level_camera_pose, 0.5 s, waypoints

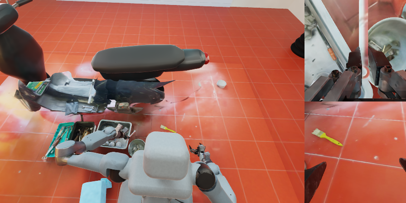R 402 1279 355, -16 58 80, 98 0 19, 101. L -225 1325 433, 37 91 17, 79 -22 -57, 12. Camera 1512, 0 84 54, 100 -1 0
R600820339484558580598500519101 L444831358537591517579478443012

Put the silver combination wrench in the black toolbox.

L393831348526594523595479477000
